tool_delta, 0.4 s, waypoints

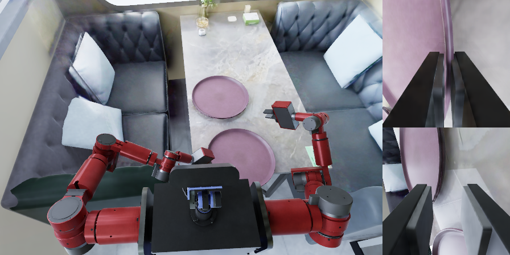R 392 959 733, -60 58 55, 48 81 -32, 20. L 69 1029 474, 60 78 20, -74 63 -24, 4. Camera 1366, -1 83 56, 100 2 0

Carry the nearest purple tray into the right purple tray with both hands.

R487513480500500500501 L502487506502497496496
